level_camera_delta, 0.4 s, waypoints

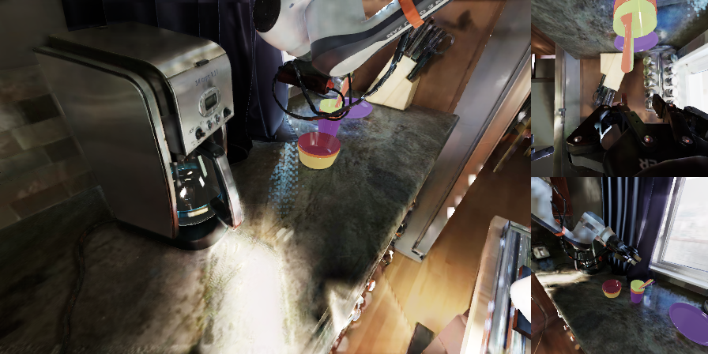R 199 174 765, 58 39 71, -76 -4 64, 45. Camera 428, 1 61 79, 100 -1 0

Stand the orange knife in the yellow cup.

R499495495496503497499
